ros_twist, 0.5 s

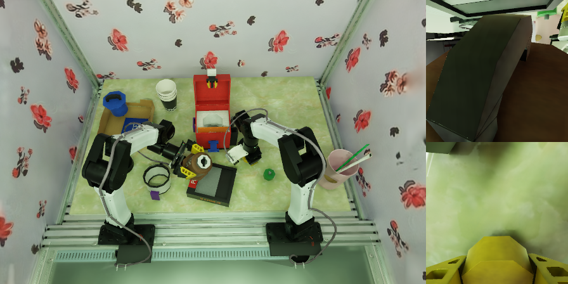R 308 -161 24, -2 -2 -100, 87 50 -2, 44. L 218 40 152, -39 -90 -19, 91 -40 3, 78. Camera -158 -15 985, 49 0 -87, -1 -100 -1

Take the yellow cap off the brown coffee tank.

right_twist: {linear: {x: 0.002, y: 0.008, z: 0.004}, angular: {x: 0.03, y: -0.01, z: 0.00}}
right_gripper: {position: 0.064}
left_twist: {linear: {x: -0.003, y: 0.001, z: -0.001}, angular: {x: 0.00, y: 0.01, z: 0.00}}
left_gripper: {position: 0.036}
